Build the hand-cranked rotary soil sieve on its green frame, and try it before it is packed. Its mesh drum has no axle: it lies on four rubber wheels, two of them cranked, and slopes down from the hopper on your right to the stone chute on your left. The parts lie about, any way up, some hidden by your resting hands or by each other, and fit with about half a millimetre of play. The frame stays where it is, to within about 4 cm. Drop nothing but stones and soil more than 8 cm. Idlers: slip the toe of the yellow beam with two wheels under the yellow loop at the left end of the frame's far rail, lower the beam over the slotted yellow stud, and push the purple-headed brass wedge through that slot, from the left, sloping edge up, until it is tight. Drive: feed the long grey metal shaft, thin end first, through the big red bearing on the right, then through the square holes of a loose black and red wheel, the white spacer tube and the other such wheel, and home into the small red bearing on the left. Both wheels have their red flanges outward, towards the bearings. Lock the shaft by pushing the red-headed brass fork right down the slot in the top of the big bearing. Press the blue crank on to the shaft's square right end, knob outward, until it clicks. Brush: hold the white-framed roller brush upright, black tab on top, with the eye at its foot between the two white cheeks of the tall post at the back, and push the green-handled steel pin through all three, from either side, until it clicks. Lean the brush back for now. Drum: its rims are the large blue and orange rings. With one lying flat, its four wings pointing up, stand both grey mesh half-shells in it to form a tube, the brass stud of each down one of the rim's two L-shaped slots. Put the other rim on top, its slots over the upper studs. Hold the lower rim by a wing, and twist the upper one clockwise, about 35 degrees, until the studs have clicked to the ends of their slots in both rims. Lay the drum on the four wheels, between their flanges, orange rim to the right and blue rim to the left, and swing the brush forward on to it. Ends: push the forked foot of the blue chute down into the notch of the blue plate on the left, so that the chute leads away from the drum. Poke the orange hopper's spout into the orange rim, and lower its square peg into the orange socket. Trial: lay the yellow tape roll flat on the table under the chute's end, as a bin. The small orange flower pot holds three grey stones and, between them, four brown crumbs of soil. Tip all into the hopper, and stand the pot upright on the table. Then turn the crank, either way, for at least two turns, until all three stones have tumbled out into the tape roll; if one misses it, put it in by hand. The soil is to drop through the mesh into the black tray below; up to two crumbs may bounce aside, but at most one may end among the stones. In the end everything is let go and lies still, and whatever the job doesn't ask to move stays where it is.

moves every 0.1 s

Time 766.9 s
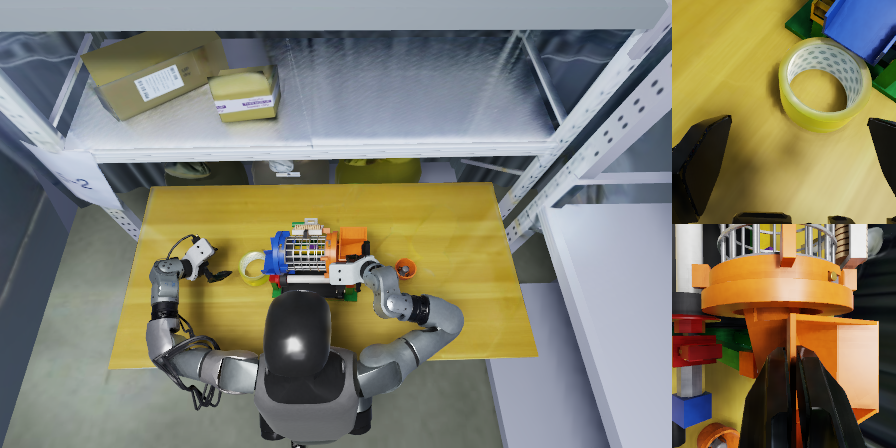C562 R510723344460571558496436577003e563704300 L426749351561566544559500419080e411716286

R501506500
R501506500
R501503500
R500503500
R500503500
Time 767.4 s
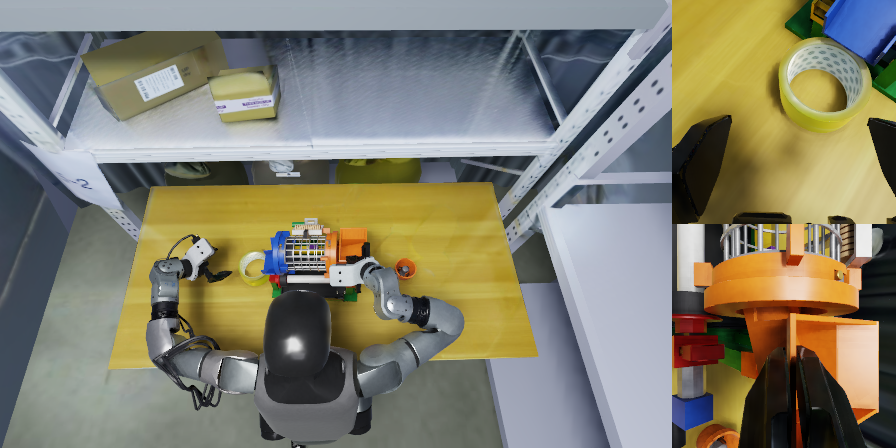C562 R510724343460571558496435576003e564705299 L426749351561566544559500419080e411716286

R500503500
R500503500
R500503500
R500503500
R500503500
R500503500
R500503500
R500503500
R501502500
R500503500
R500502500500500500514
R501503500500500500510
R500503499499500500505
hold
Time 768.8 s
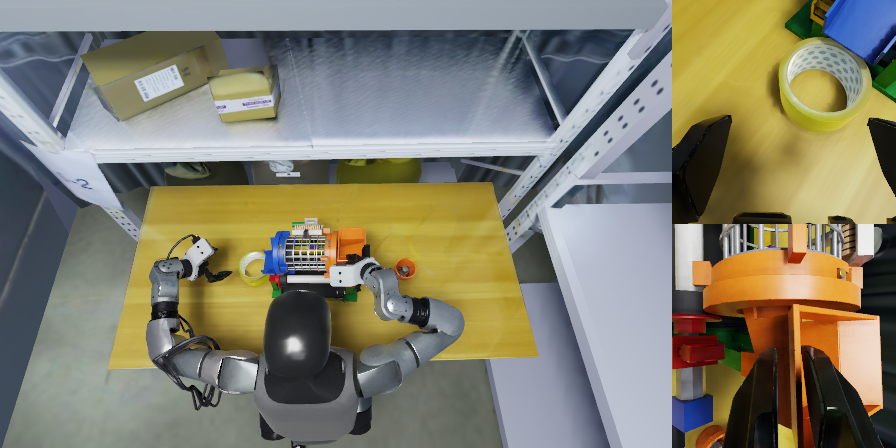C562 R510724344460570559496435576012e564706299 L426749351561566544559500419080e411716286

hold
hold
hold
hold
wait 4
R506491491
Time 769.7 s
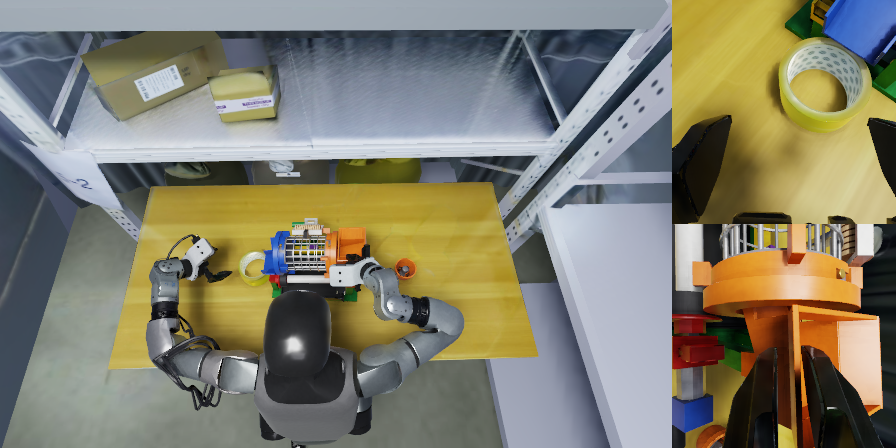C562 R511724343460571558497435576012e564706298 L426749351561566544559500419080e411716286

R512481482
R518479483500503505500
R520483490500507511500
R522487497501510515540
R523486500503511517540
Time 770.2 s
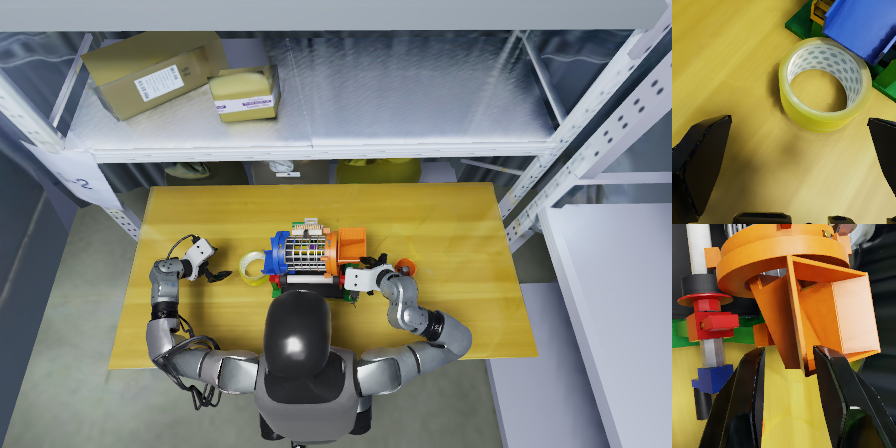C562 R519719338457568560512439578035e568710290 L426749351561566544559500419080e411716286

R525490502504513518540
R526491503504513517536
R527495503504514516523
R528500502503514516509
R528506502502513516500
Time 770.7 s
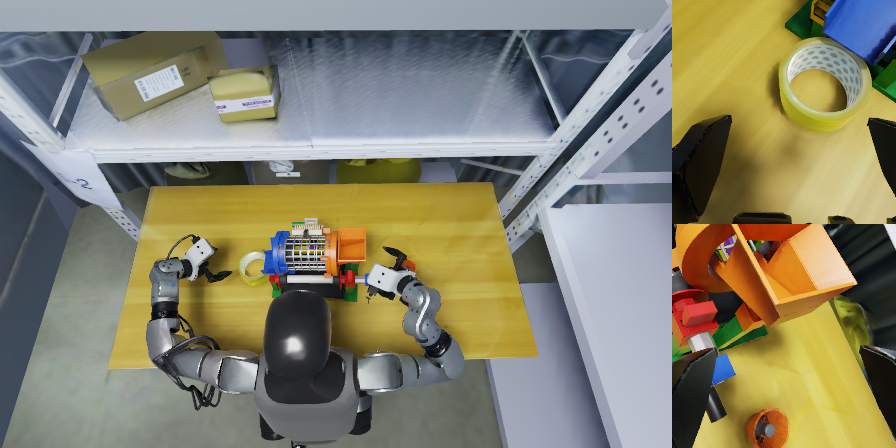C562 R530719339453554570544446572080e566723279 L426749351561566544559500419080e411716286

R527509502502513516500e490523473
R527515502502513515500e487522472
R525518501502512516500
R524523501502512516500
R524527501502512516500
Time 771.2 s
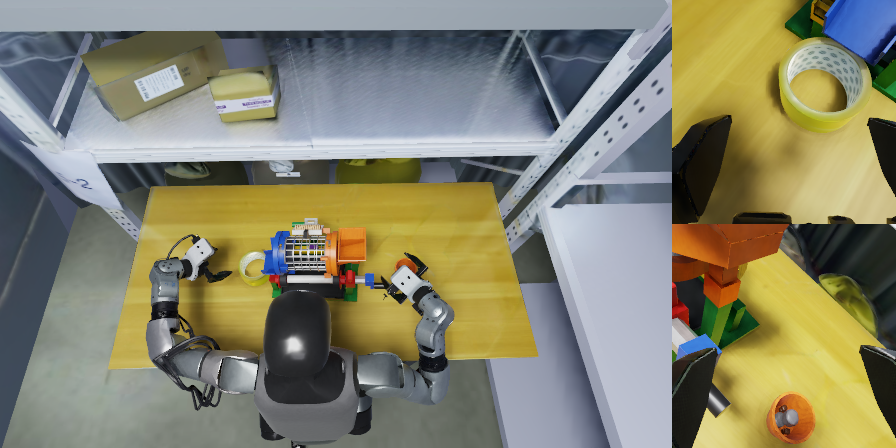C562 R542728341456541580572463559080e559734268 L426749351561566544559500419080e411716286

R516518500501507509500
R515520500501506508500
R517525500501508509500
R515525500500507509500
R514526500501507509500
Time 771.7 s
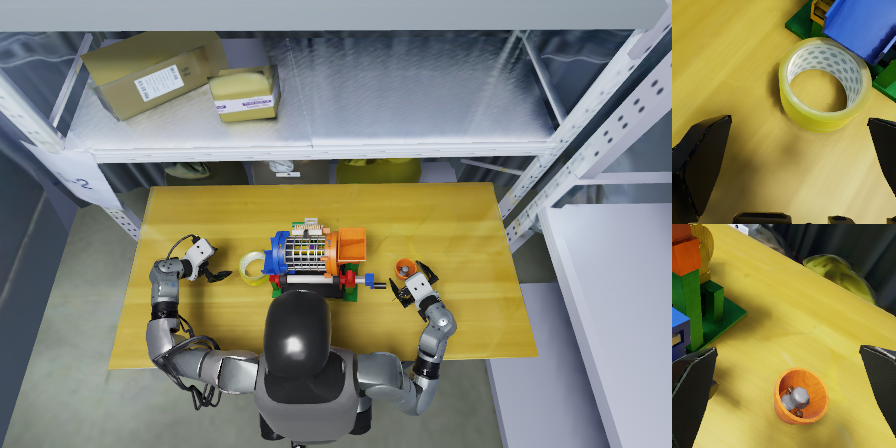C562 R550739342461534586584475548080e551740263 L426749351561566544559500419080e411716286

R514530500501507510500
R513530499500507510500
R514530500500506510500
R513530500501506510500
R513528500501506510500
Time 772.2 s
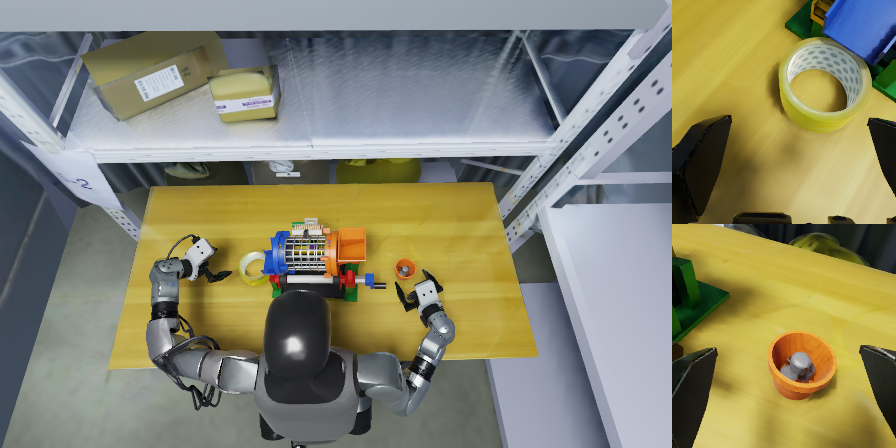C562 R557753342467529590592491537080e545743263 L426749351561566544559500419080e411716286

R509518499501505506500
R507514499501504505500
R506512500502503504500
R506511500502503504500
R504508500502502504500
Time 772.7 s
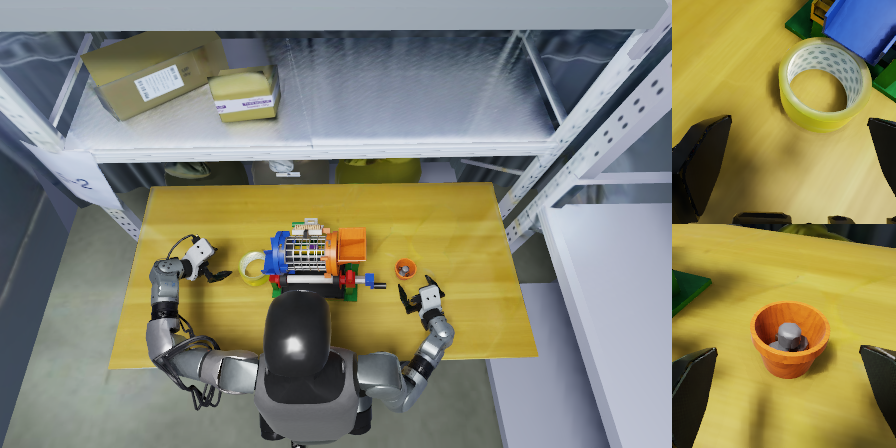C562 R561761342471528591595498531080e544744264 L426749351561566544559500419080e411716286

R503505500502501503500
R502503500502501503500
R501503500
R499501502
R498501502
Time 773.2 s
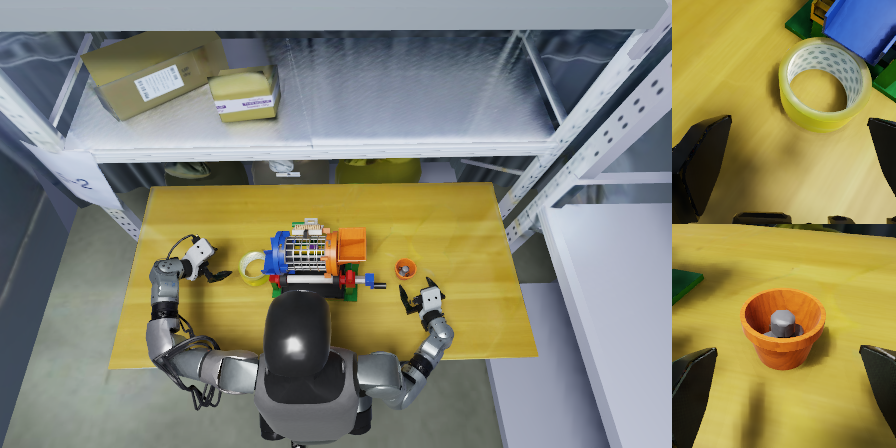C562 R562765343472527592596502529080e543744266 L426749351561566544559500419080e411716286

R498502502
R498501501
R498499501
R497497501
R497497501
R497497500
R497497500
R497497500
R497497500
R498497500
R498497500
R497497500
R497496500
R498496500
R495499509
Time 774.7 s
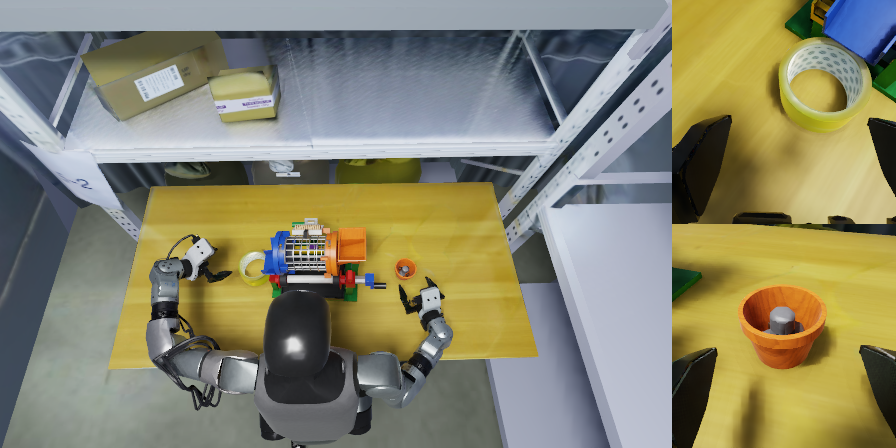C562 R562766344472526592596502529080e543744267 L426749351561566544559500419080e411716286

R493502517501497499500
R492504520500497499500
R493504517500497499500
R495503514
R497501508
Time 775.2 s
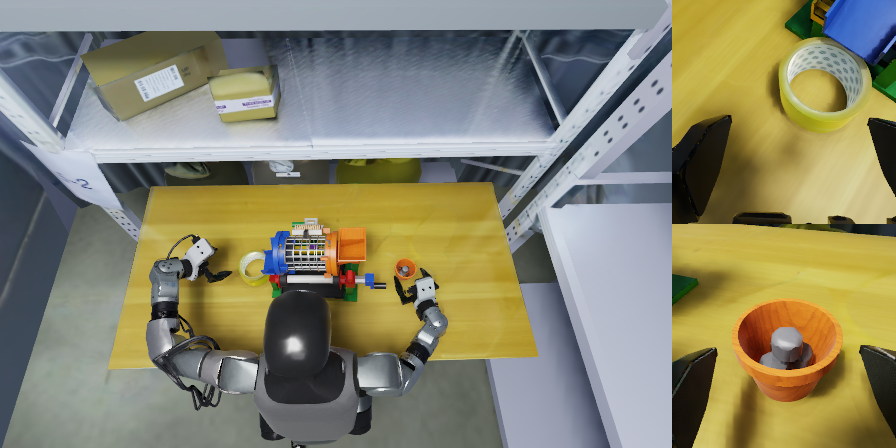C562 R559768351469526592595502531080e544744273 L426749351561566544559500419080e411716286

R497500506
R497498507501498498500
R496498509501497498500
R497499508
R497499507
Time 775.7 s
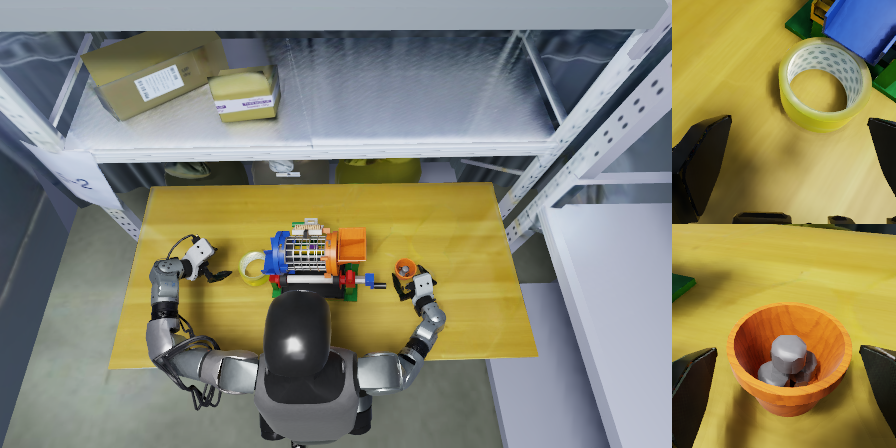C562 R558769354468527591595502533080e544744276 L426749351561566544559500419080e411716286

R497499507
R498497505
R499496503
R499496502
R499495502
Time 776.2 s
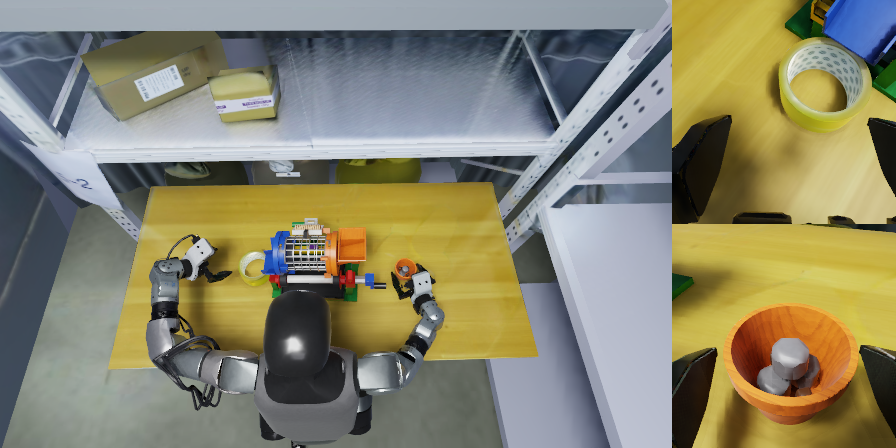C562 R557770355468527591595502533080e544744278 L426749351561566544559500419080e411716286

R499495502
R499495501
R499495501
R499495501
R499495501
R499495502
R500495501
R500497501
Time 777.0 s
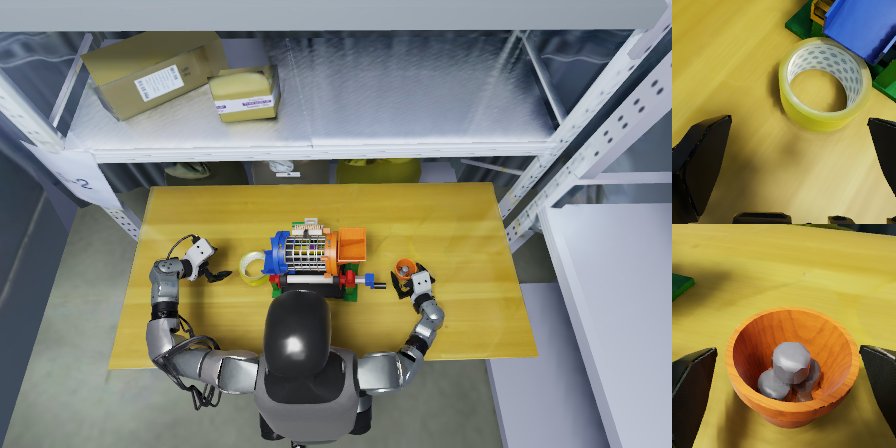C562 R557770356468527591594501533080e544744278 L426749351561566544559500419080e411716286

R500497501
R500497500
R500497500
R500497500
R500498501
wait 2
R500498500
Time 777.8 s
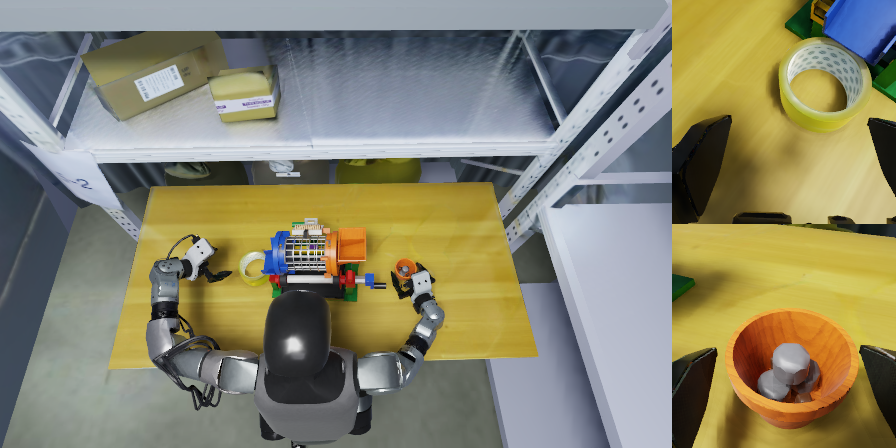C562 R557769356468527591594500533080e544744278 L426749351561566544559500419080e411716286

R500498500500500501460
R500498501500500501460
R500499500500500501460
R500499500500500500460
R500499500501499500460
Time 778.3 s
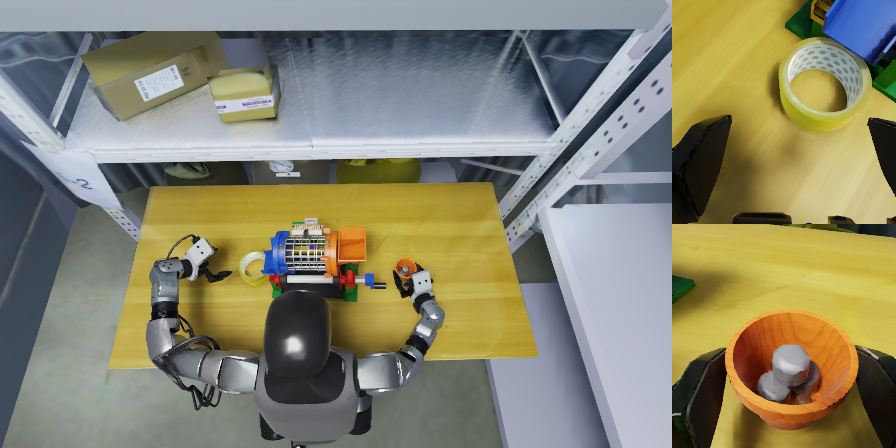C562 R557769356468527591594501533066e544744278 L426749351561566544559500419080e411716286

R500499500501499500460
hold
hold
hold
hold
R500485500
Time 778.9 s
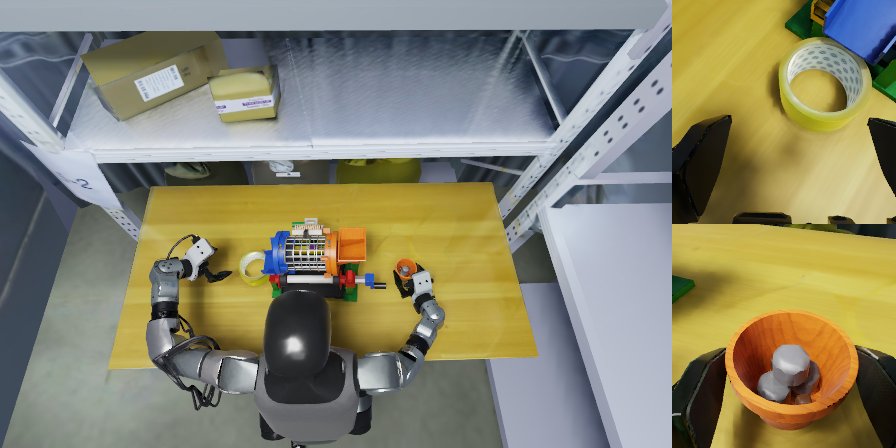C562 R557769356467526591594501534066e545743278 L426749351561566544559500419080e411716286

R500471500
R495453501501498499490
R491444502502495498490
R485440503503491495490
R481440503503488494490
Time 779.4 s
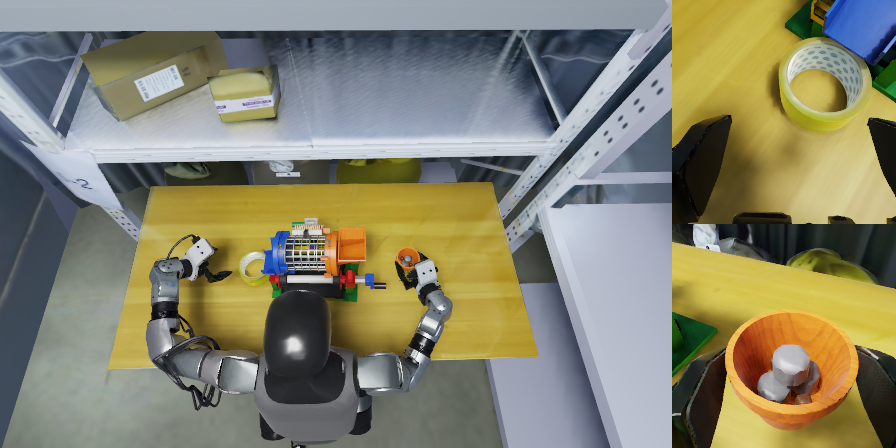C562 R554748357462525589591496541066e548742276 L426749351561566544559500419080e411716286

R476442503504485492490
R474443504504484492490
R473448504504483492490
R473451503504483492490
R474457503504482491490
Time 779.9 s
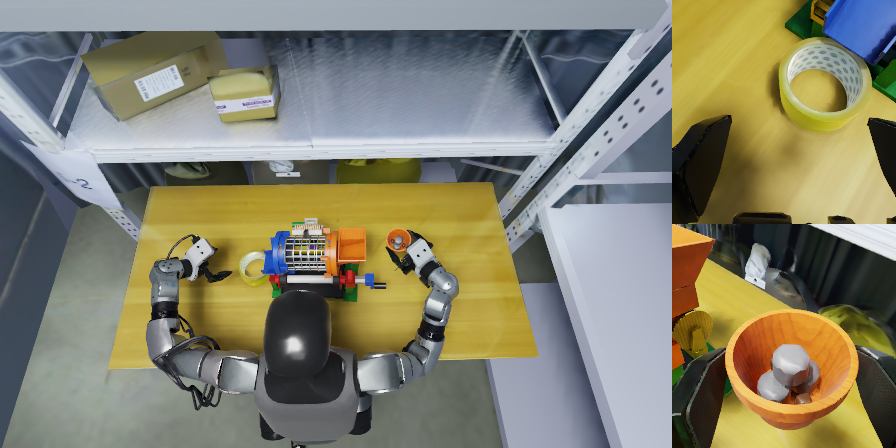C562 R543722358442525578575479562066e557733285 L426749351561566544559500419080e411716286

R474460503504482491490
R476464504504483491490
R476468505504483492490
R477472505504483491490
R477474505504483491490
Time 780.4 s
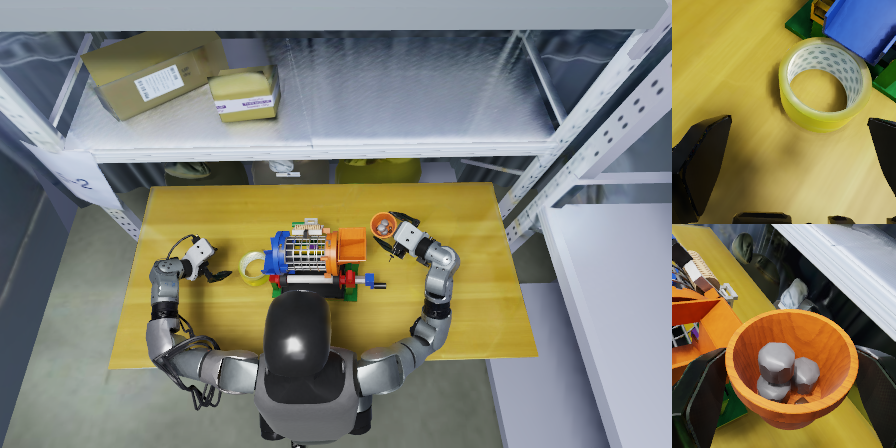C562 R530706360426529561550463578065e560722296 L426749351561566544559500419080e411716286

R477480505504484491490e503472516
R477484506504484491490e501473515
R483496505503487494490
R489503505502491497490
R495506503502495498490
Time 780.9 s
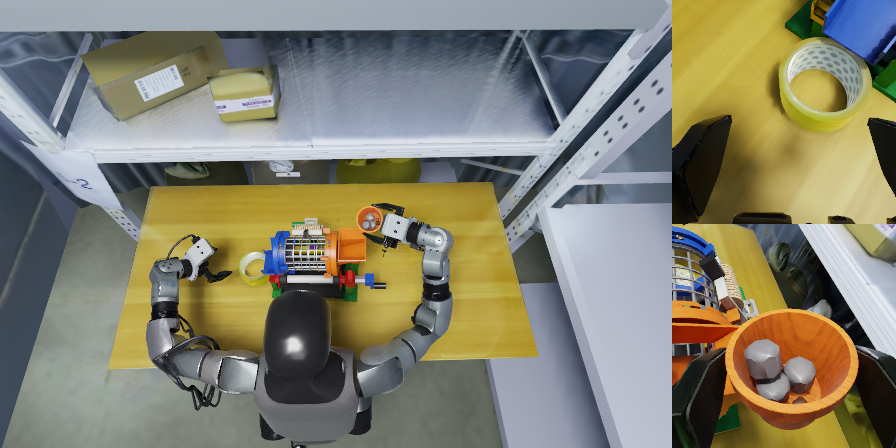C562 R522703361418535546528456585066e560714302 L426749351561566544559500419080e411716286

R495503503503496498490e502495499
R496502503503497498490e504494498
R496501503502497499490
R496501503502497500490
R498498503503499500490
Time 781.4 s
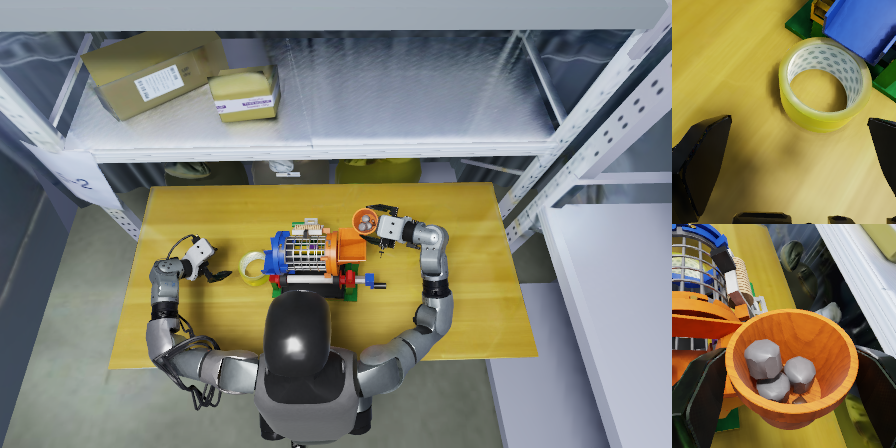C562 R520706361417538541522453586065e560712302 L426749351561566544559500419080e411716286

R499497503
R500495503
R501495503e502496499
R502495503
R501494502
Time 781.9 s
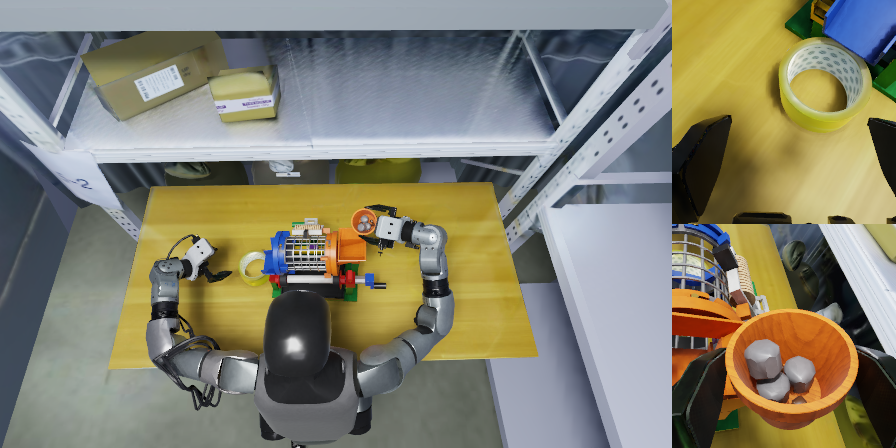C562 R519706361417538541520453586065e561712301 L426749351561566544559500419080e411716286

R501494502
R502494502
R502494502
R502494502
R503494502
R503494502
R503494502
R502494502
R502494501508501497490
R501494500514501493490
R501495499519500489490
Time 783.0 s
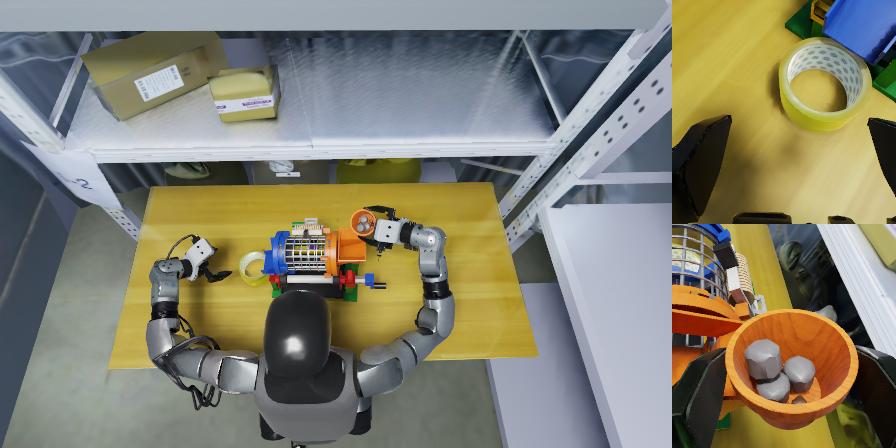C562 R519707361418538543518445582065e561713300 L426749351561566544559500419080e411716286

R501494500521501488490
R500494500521501488490
R500494499522501488490
R500494499522501488490
R500494499522501487490
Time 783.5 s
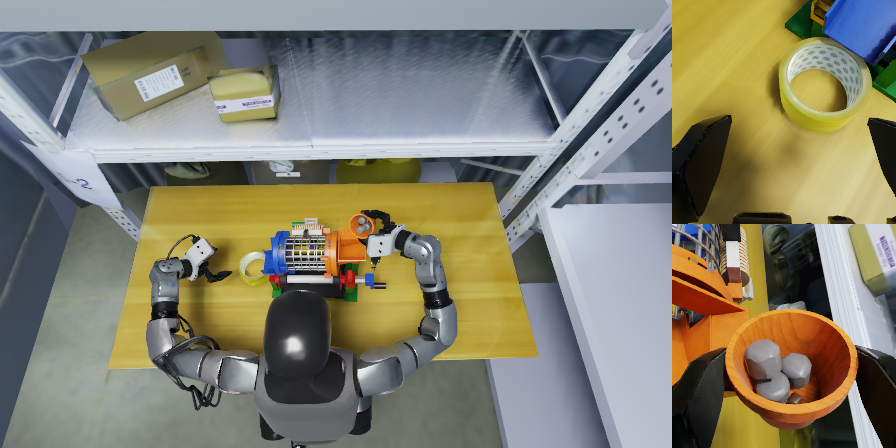C562 R518708360424538553505422563065e563715296 L426749351561566544559500419080e411716286

R500493499521501487490
R500493498521501488490
R500493498521501488490
R500493498522501488490
R500493498522502487490
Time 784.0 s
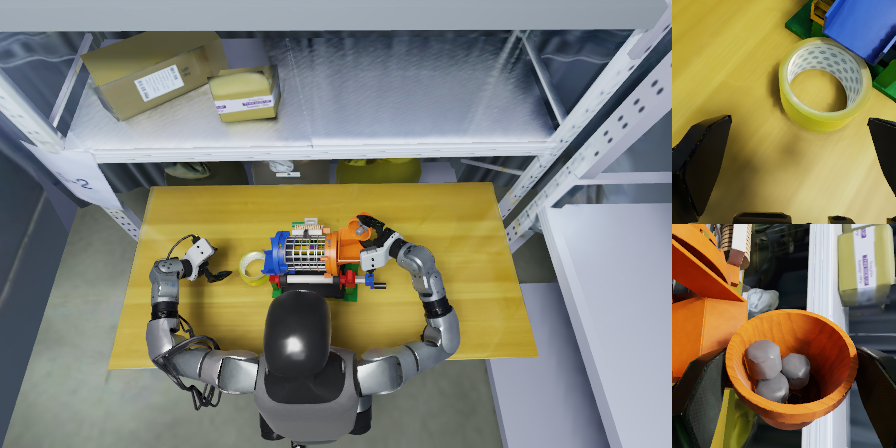C562 R517708358430534563490408538065e565717292 L426749351561566544559500419080e411716286

R500494498522502488490
R500493498522502488490
R500493498522501488490
R500493497521501488490
R499494497521501488490
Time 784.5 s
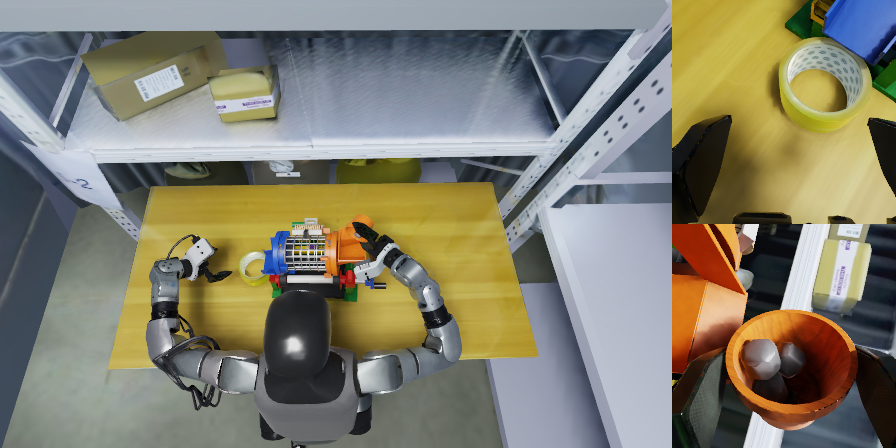C562 R515708356435526571473404510065e566719287 L426749351561566544559500419080e411716286

R500494497521502488490
R500496497521502488490
R500497497521502487490
R500498497520501487490
R500499497520501487490
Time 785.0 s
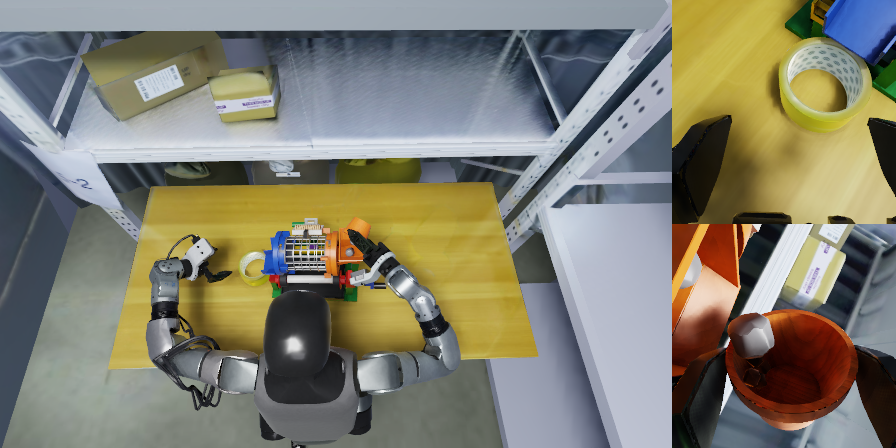C562 R514708354438514577457412481065e565723284 L426749351561566544559500419080e411716286

R500500497519501487490
R500500497519502487490
R500501497519502487490
R500502497520502487490
R500503497520502487490
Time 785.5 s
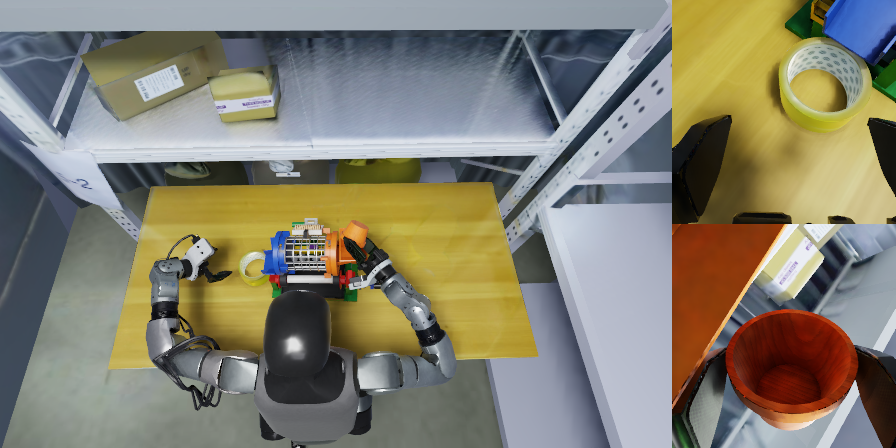C562 R512708352439501579443429458065e564727280 L426749351561566544559500419080e411716286

R501502498513502491490
R502502500506502495490
R503501501
R503501502
R503501501
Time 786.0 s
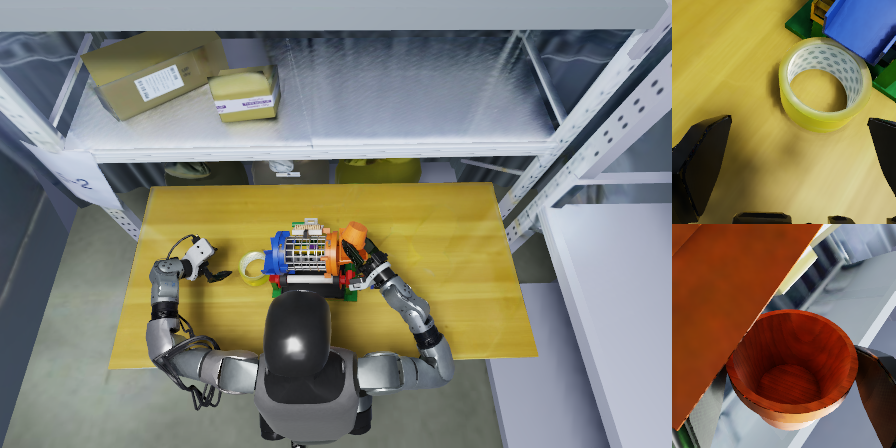C562 R512708351440498580439436452065e563728279 L426749351561566544559500419080e411716286

R503501501
R503501501
R503501502
R503501502
R503501501
R503501501
R503501501
R502501501
R505500501493501504490
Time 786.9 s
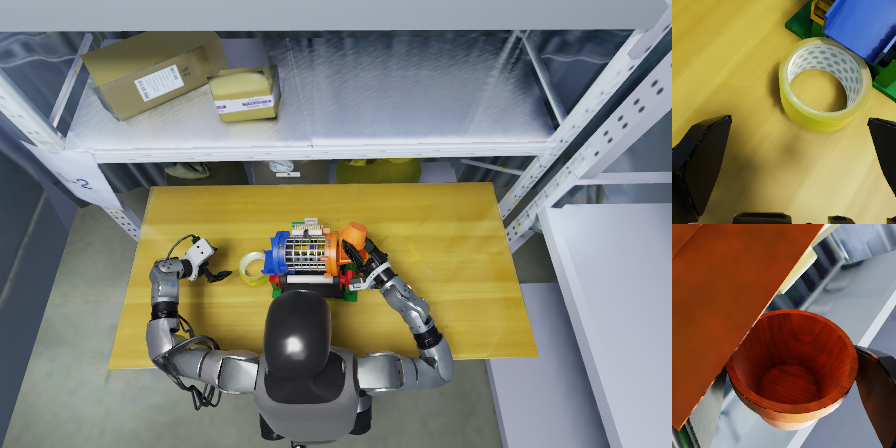C562 R512708351440498580439436453065e563728279 L426749351561566544559500419080e411716286

R507498501486501509490
R509497500482500513490
R509496500481500514490
R511495500483501515490
R512495500484502516490
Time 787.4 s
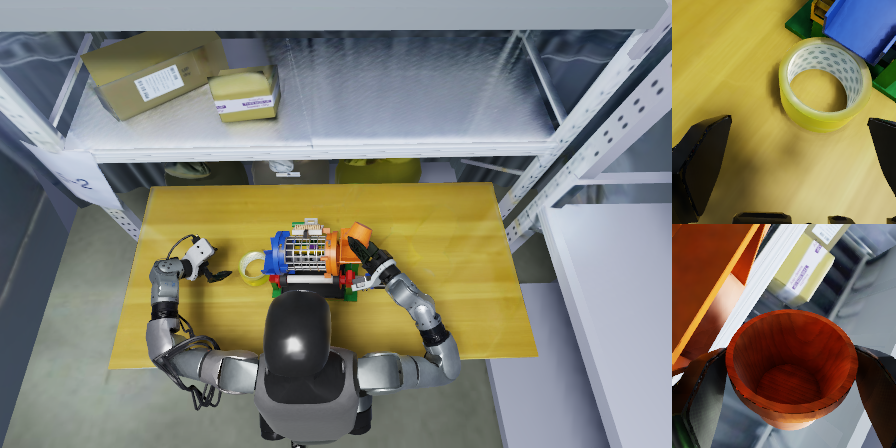C562 R515708351439509579451417472065e565724279 L426749351561566544559500419080e411716286

R515496501487505518490
R517496502489506519490
R518497503490507520490
R519497503490507521490
R520499503490508521490
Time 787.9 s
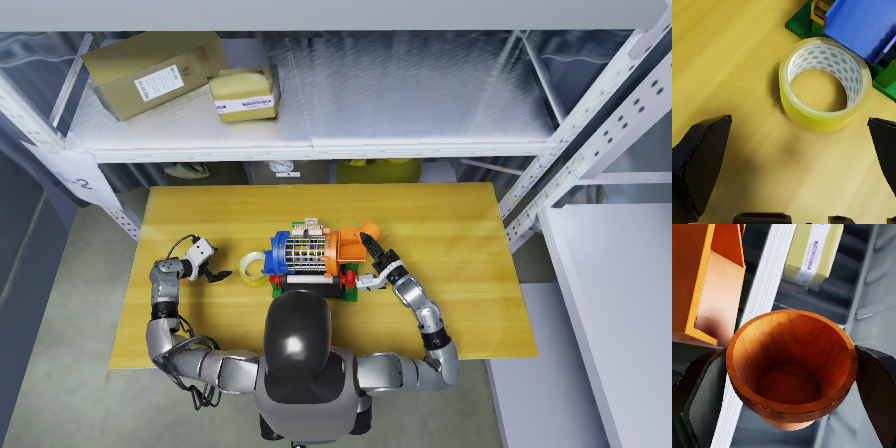C562 R521708351443509582475404493065e565726276 L426749351561566544559500419080e411716286

R519499502490507521490
R518500502490507520490
R518501502490507520490
R519504502490507520490
R518505501490507520490
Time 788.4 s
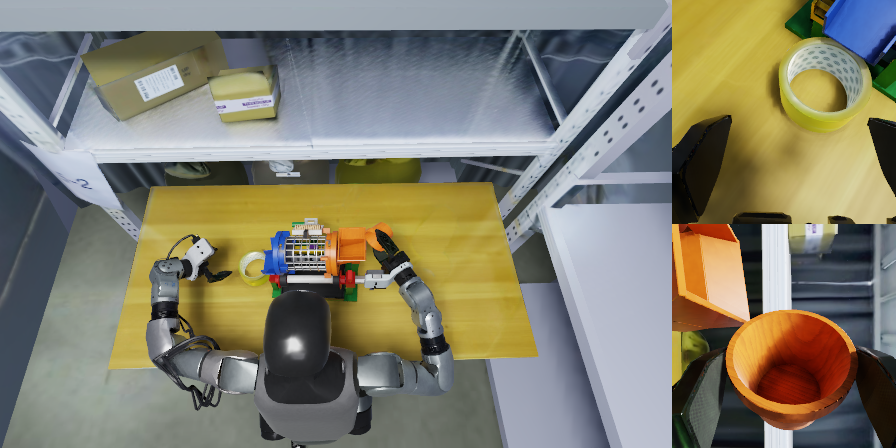C562 R528710352449508586503401511065e562730274 L426749351561566544559500419080e411716286

R518507501490507520490
R518509502490507520490
R517511501490506520490
R518513502490506520490
R519516502489507520490
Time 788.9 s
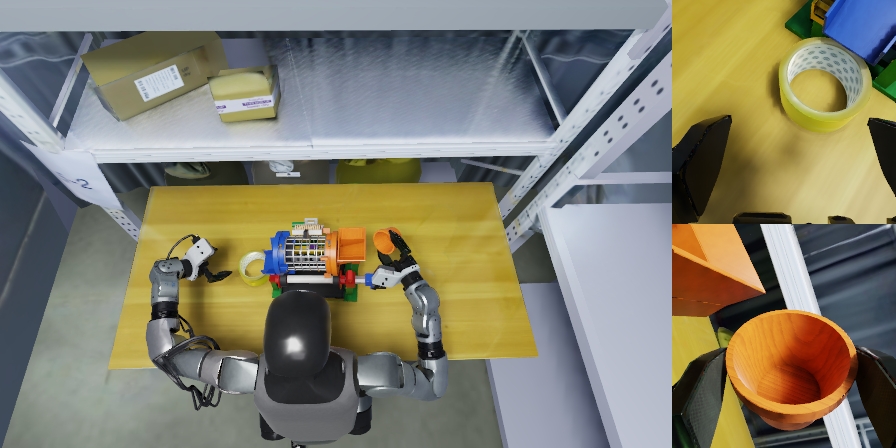C562 R534715353455509589533409526065e559733271 L426749351561566544559500419080e411716286

R518518501489507520490
R518521501489507519490
R518522501490506519490
R518524501490506519490
R518526501490507520490
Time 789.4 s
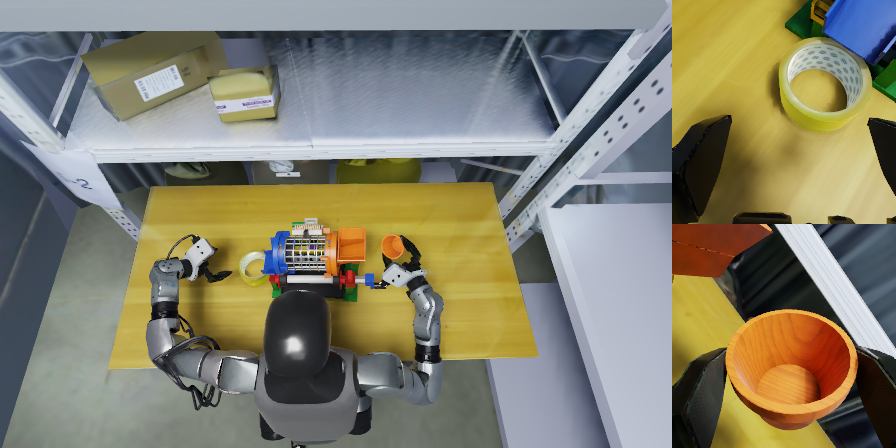C562 R541725354460512591559428536065e556737268 L426749351561566544559500419080e411716286

R517528501489507520490
R517529501489506520490
R517532501489506520490
R517533501490506520490
R516534500490506519490
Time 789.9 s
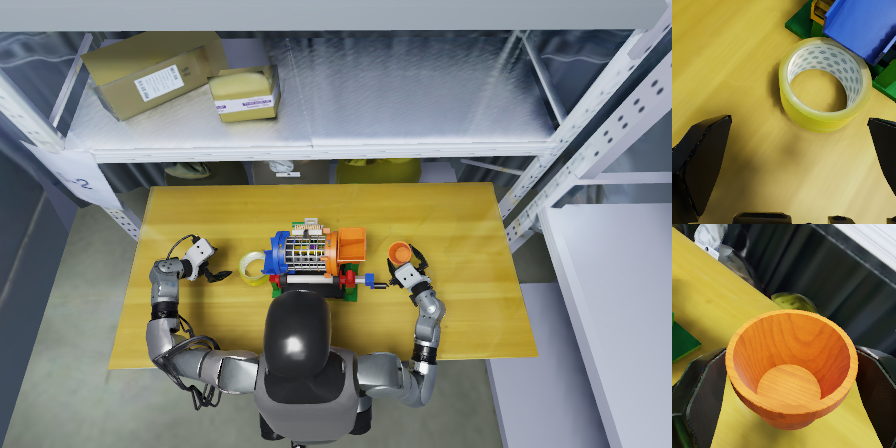C562 R548739355464518592580456540065e552739268 L426749351561566544559500419080e411716286

R516534501490506519490
R516535501490506519490
R516536501490506520490
R515536500491506519490
R513532500492505517490
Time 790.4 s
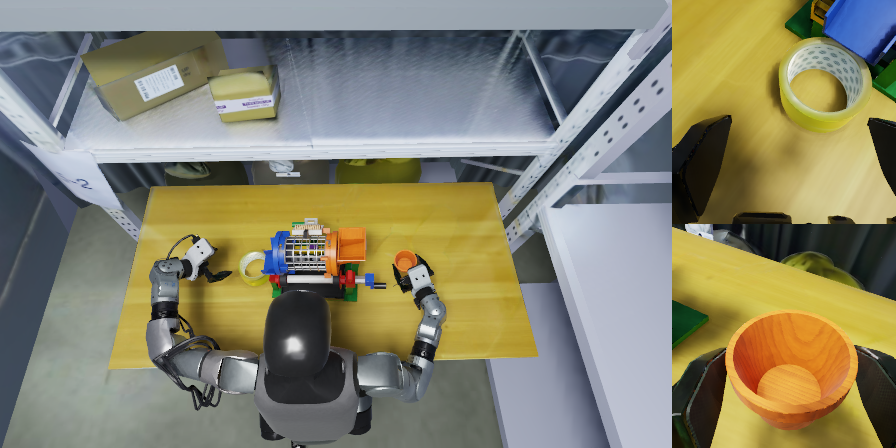C562 R555755356467524591592486537065e550741270 L426749351561566544559500419080e411716286

R510524500494504513490
R506520500496503509490
R503517500498502506490
R502515500499501504490
R501510500
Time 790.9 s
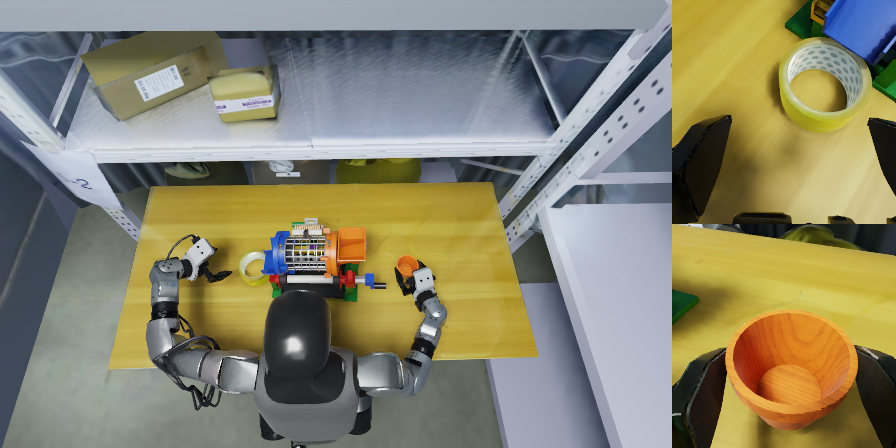C562 R558764356468527591594499534065e549742273 L426749351561566544559500419080e411716286

R500509500
R499507500
R498508501
R498507501
R498508501
